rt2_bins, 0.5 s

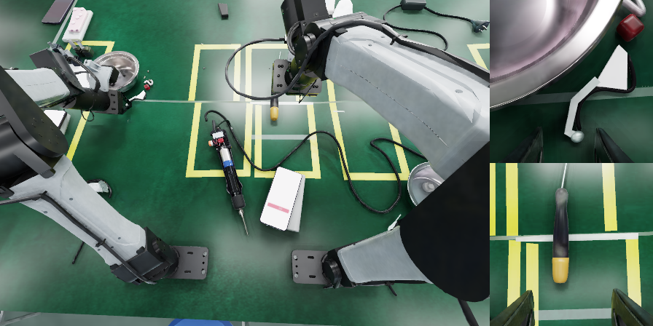R 418 -89 153, 49 2 -87, 0 -100 -3, 56. L 455 422 23, 53 -8 -84, -10 -99 3, 36. Camera 53 4 559, 36 3 -93, 3 -100 -2

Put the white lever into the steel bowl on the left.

0 128 128 128 128 128 128 109 127 128 126 129 128 128 186
